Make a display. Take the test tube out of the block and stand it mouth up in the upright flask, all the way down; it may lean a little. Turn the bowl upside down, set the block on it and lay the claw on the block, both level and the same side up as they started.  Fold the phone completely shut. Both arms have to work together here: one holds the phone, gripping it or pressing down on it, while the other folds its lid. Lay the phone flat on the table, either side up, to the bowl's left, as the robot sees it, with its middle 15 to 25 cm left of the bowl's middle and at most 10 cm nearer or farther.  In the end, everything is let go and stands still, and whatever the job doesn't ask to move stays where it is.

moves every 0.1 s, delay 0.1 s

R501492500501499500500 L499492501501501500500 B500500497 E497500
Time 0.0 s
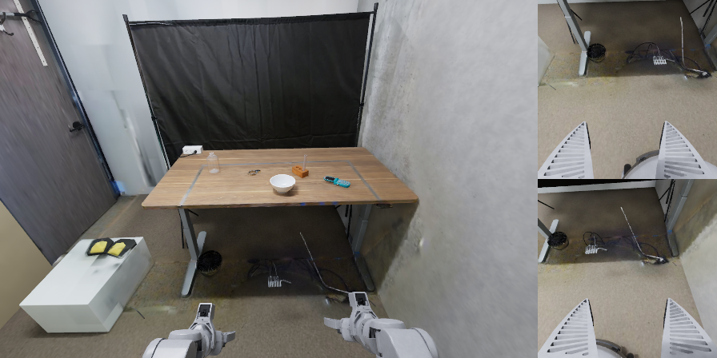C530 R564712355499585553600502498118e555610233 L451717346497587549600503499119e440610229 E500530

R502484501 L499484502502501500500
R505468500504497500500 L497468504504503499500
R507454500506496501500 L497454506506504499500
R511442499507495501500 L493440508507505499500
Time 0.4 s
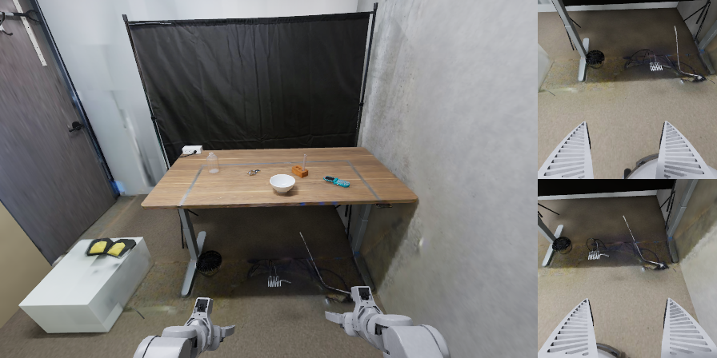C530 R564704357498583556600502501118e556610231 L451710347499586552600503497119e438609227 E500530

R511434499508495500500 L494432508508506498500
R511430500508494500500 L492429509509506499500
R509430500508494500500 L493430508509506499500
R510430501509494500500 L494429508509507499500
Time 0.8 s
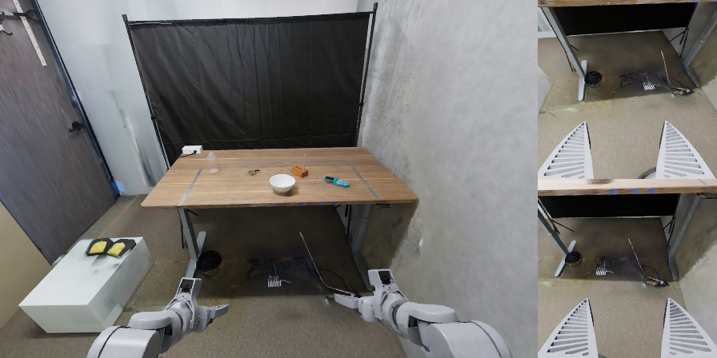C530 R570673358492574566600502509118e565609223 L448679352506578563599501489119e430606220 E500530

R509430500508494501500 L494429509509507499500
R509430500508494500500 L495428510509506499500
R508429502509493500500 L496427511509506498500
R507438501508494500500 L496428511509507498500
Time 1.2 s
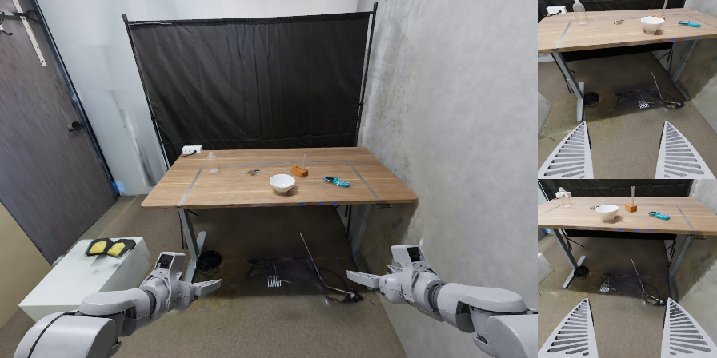C530 R574643359486565575599502517118e575609222 L445650356513569571598501481119e421602219 E500530

R506446501506495500500 L495431511509507499500
R502461502505496500500 L497444509507505500500
R501473503504498500500 L499456507505504500500
R500487501 L500474505503502499500
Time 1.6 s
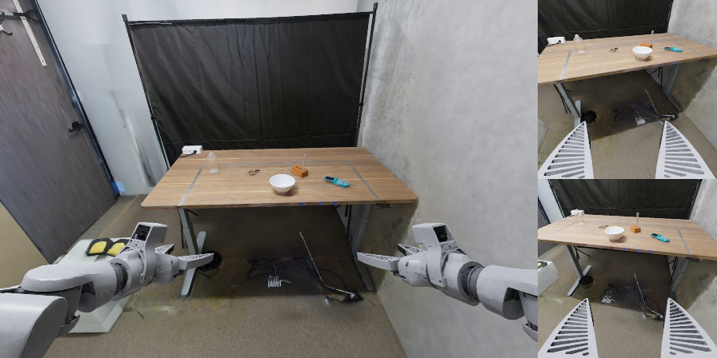C530 R577625359482559579597500523118e582608225 L443625360521560577596502473119e414600222 E500530

R499495501e508498502 L498488503502500501500
R499498501e508498501 L499495501
R503500500 L500498500
hold
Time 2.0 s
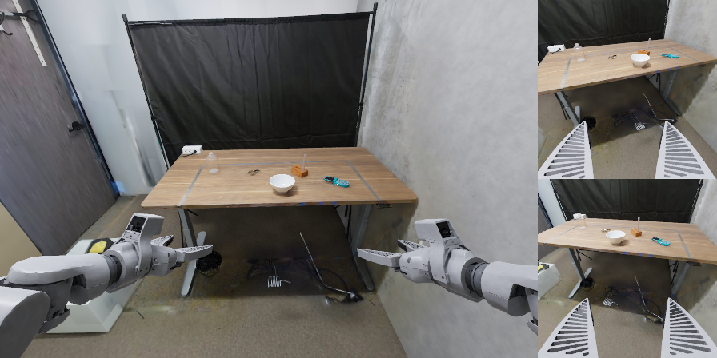C530 R576622360481558579597500524118e584608225 L443620361521558578596502472119e411598223 E500531

hold
E500622
E500622
E499578
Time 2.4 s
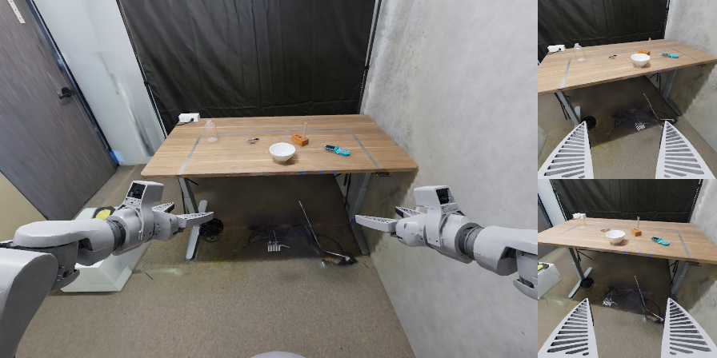C538 R576620359480558579597500524118e584605225 L442618360521558578596503472119e411595222 E500540

E500519
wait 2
B505499500
B510499500
B515498501
B519498501
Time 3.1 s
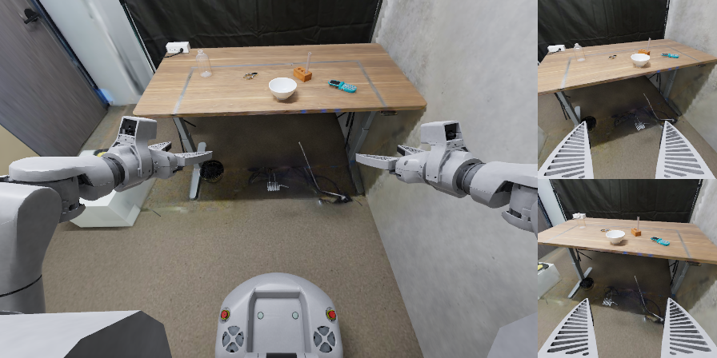C554 R576619361482558579597500522118e582604227 L442617364522558578596503471119e409594226 E500553

B521498501
B522497500
B522497500
B522496501
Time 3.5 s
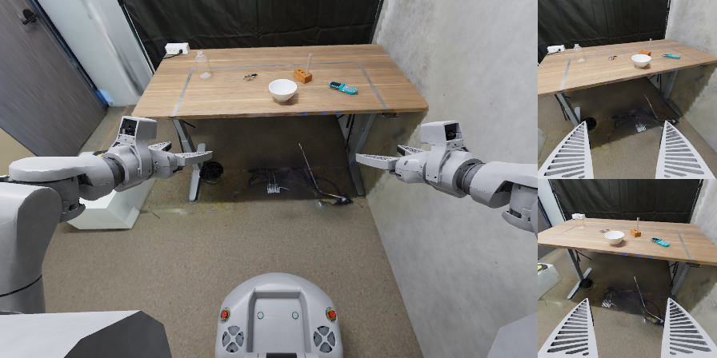C554 R575616358482558580598500521118e580602223 L442614362523558578595503470119e407592225 E500553

B522496501
B522496501
B522496501
B522497501
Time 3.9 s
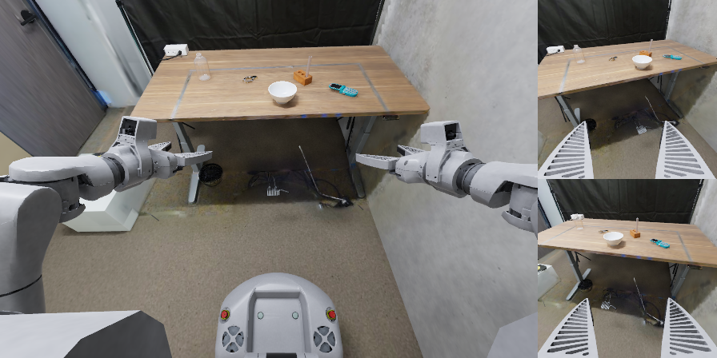C553 R572619356481558579597500523118e578604222 L438617358521558578596503472119e406594221 E500553

B523497501
B523497501
B523496501
B523496501
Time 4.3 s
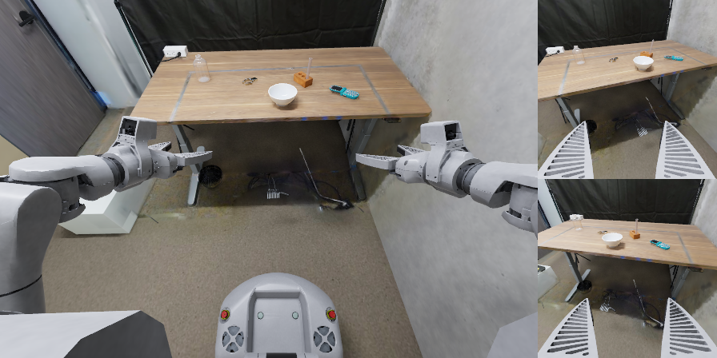C553 R576615359481558579597500523118e582600225 L442613362522558578596503471119e409590224 E500553

B522496501
B522496501
B522496501
B522496501
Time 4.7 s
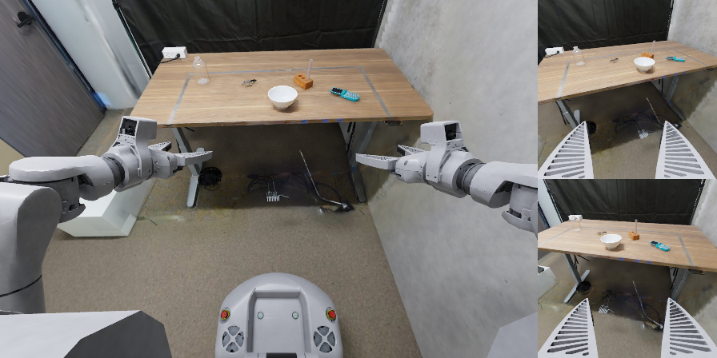C553 R574614358481558579597500523118e580599224 L440612360522558578596503472119e408589223 E500553

B522496501
B522497501
B522497501
B522497501
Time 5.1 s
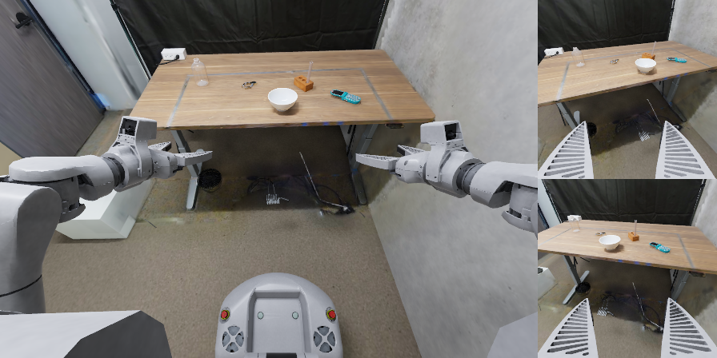C553 R573615355482558579598500522118e578600220 L439613358522558578596503471119e405590221 E500553

B523496501
B523496502
B523496502
B523496501
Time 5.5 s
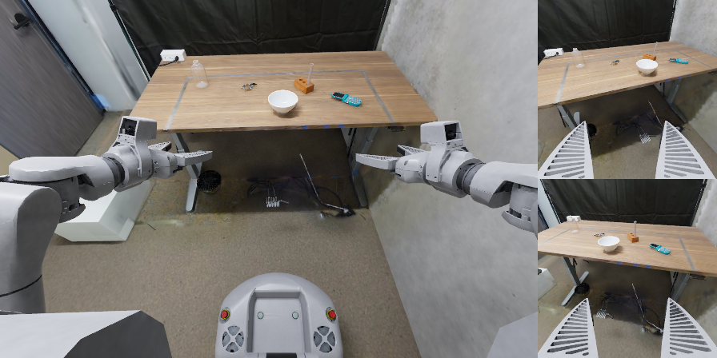C553 R577615358482558579598500522118e581600224 L443613362523558578595503470119e408590225 E500553

B522496501
B522497501
B522497501
B522497501
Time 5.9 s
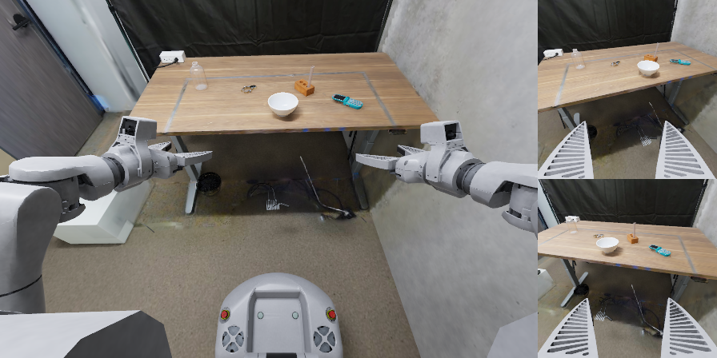C554 R575613359481558579597500523118e582599224 L442611360521558578596503472119e410589223 E500553

B522496502
B522496501
B522496501
B523496501
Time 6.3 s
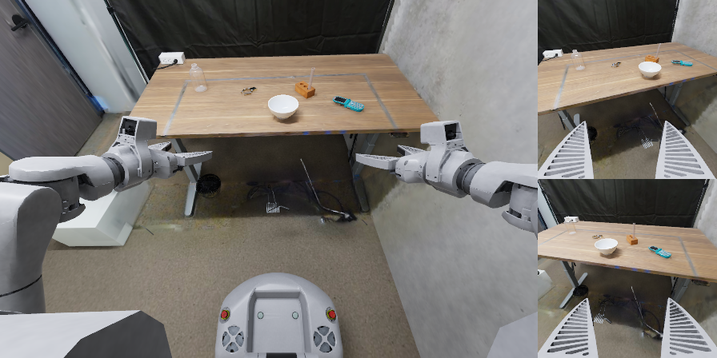C553 R577615359481558579597500523118e584601225 L443613360521558578596503472119e411591223 E500553

B523496501
B523496501
B523497502
B522497502
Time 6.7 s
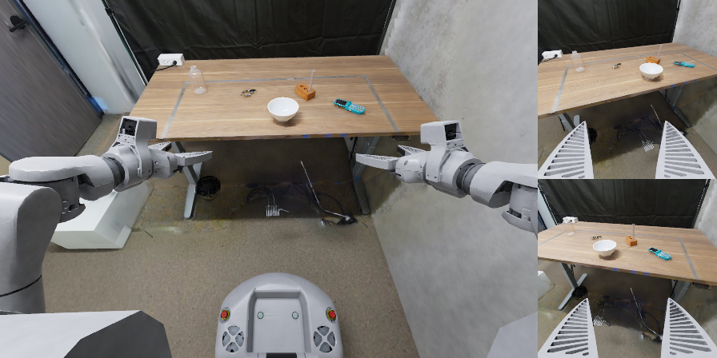C554 R574616358481558579597500523118e581601224 L441614360521558578596503472119e408591223 E500553

B522497501
B522496501
B522496501
B522496501
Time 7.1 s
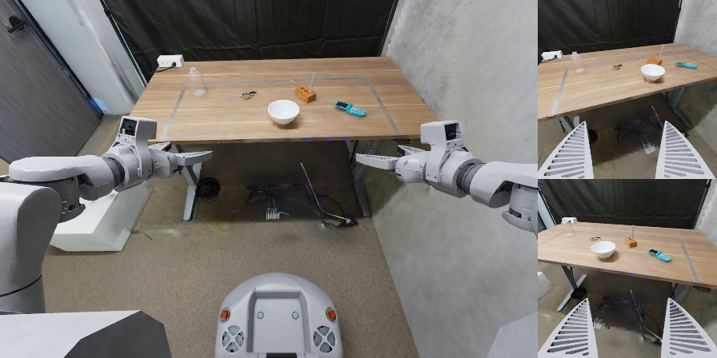C553 R575616358481558579597500523118e582601223 L442614359521558578596503472119e409591222 E500553

B522496501
B522496501
B522496502
B523497502
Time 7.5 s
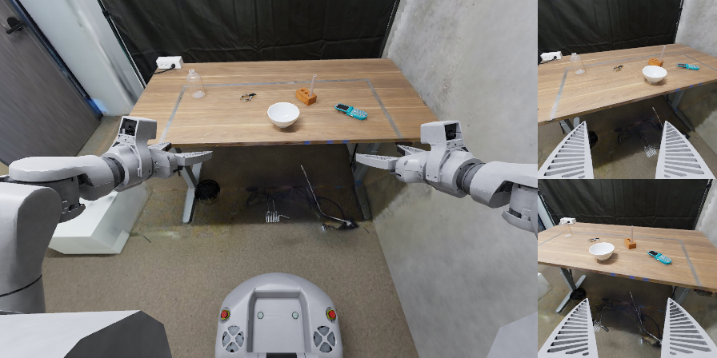C553 R574618360481558579597500523118e580603225 L440616362522558578596503472119e408593224 E500553

B523497501
B523497501
B523496501
B522496501
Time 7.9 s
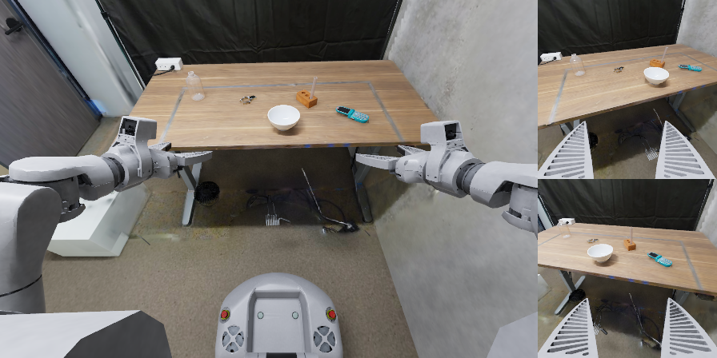C554 R575614358481558579597500523118e582600224 L441613359521558578596503472119e409590222 E500553

B522496501
B522496501
B522496501
B522496501
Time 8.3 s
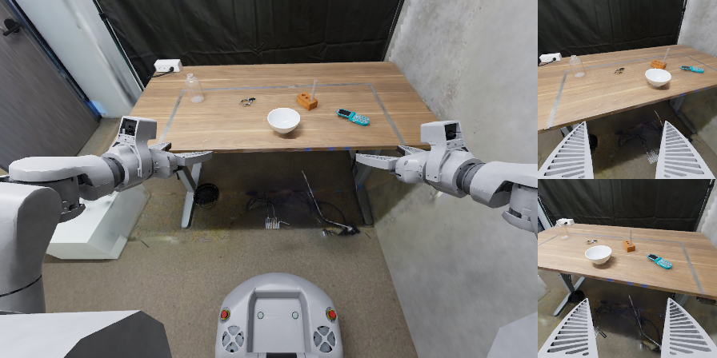C553 R575614358482558579597500523118e581600224 L441612361522558578596503471119e408590224 E500553

B522496502
B522497502
B522497501
B523497501
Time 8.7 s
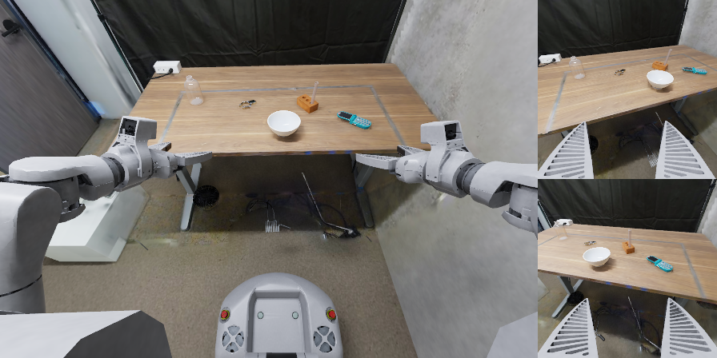C553 R573619360482558579597500523118e579604225 L439617362522558578596503471119e406594225 E500553

B523496501
B523496501
B522496501
B522496502
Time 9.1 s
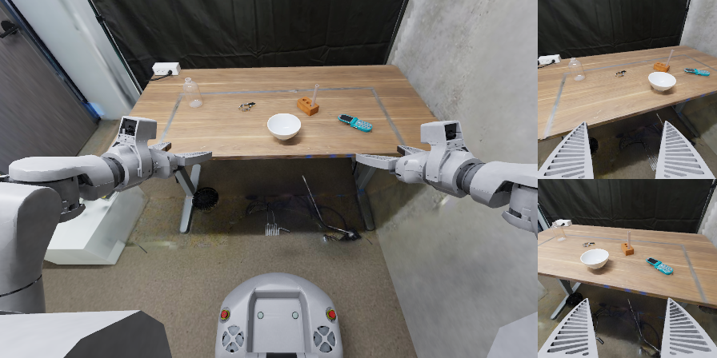C553 R576613363481558579597500523118e583599228 L442612364521558578596503472119e410589226 E500553

B522496502
B522496501
B522497501
B522497501
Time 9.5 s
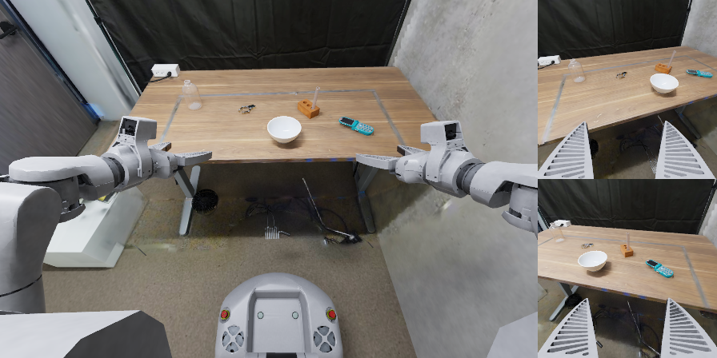C553 R575618358481558579597500523118e581603224 L441616361522558578596503471119e408593224 E500553

B522497501
B523496501
B523496501
B523496502
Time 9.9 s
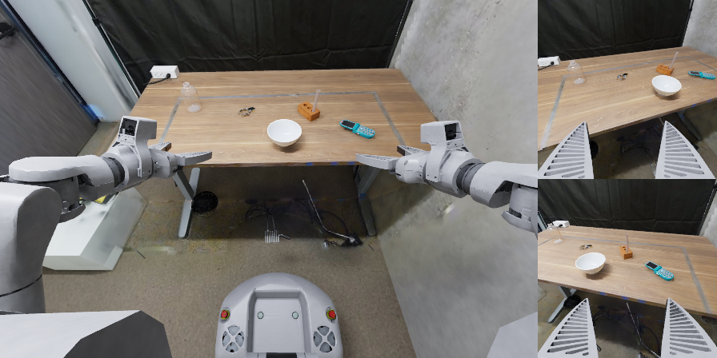C553 R576614359481558579597500523118e582600225 L442613361522558578596503471119e409590224 E500553

B523496502
B522496501
B522496501
B522496501
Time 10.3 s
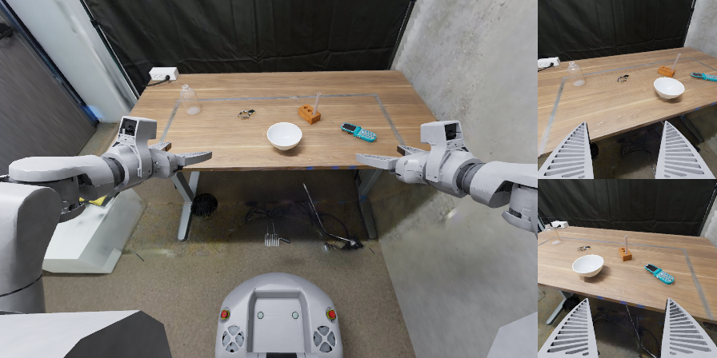C553 R574614363481558579597500524118e581600229 L440612364521558578596503472119e408590226 E500553

B522497501
B522497501
B522497501
B522496502
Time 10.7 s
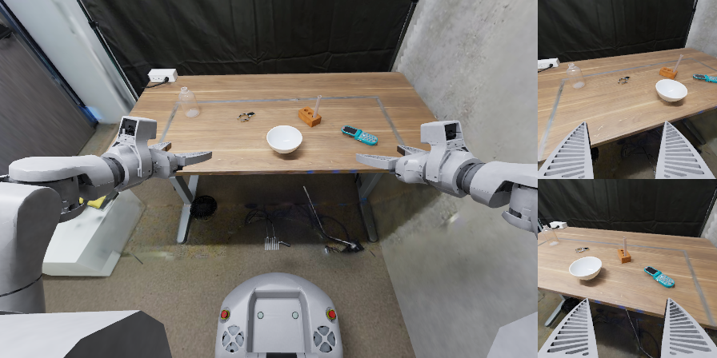C553 R576616359481558579597500523118e582602224 L442615361522558578596503471119e409592223 E500553

B522496502
B522496501
B523496501
B523496501
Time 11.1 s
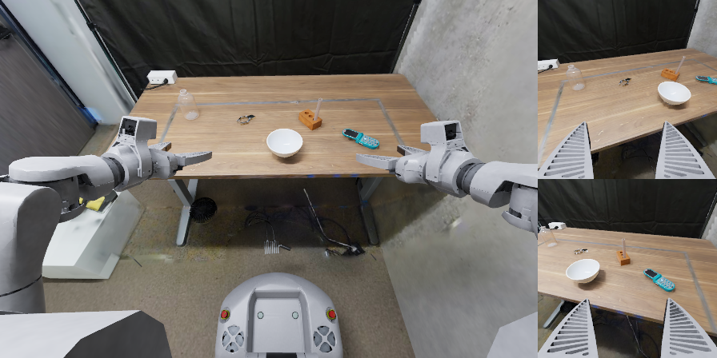C552 R577613362481558579597500523118e583599227 L443612364522558578596503472119e410589226 E500553

B523496501
B523496501
B522496501
B522497501
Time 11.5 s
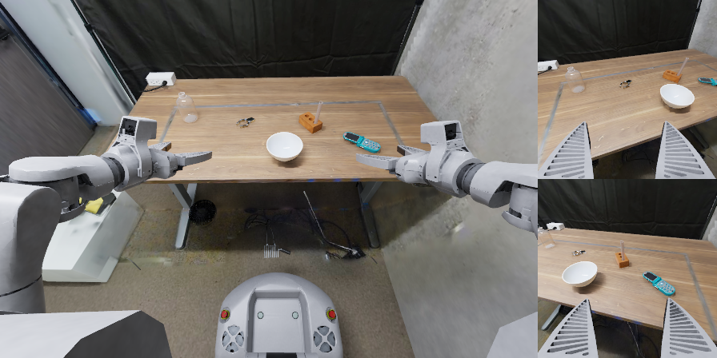C553 R577614359481558579597500523118e583599225 L443612361522558578596503471119e410589224 E500553

B522497501
B522497502
B522496502
B522496501
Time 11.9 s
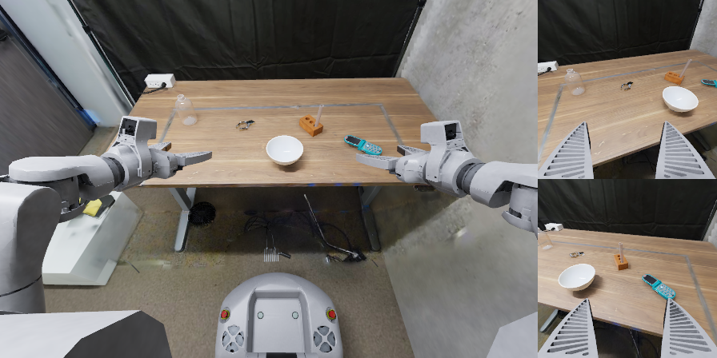C554 R571617357481558579597500523118e578602223 L437615359521558578596503472119e405592222 E500553

B522496501
B522496501
B522496501
B523496501
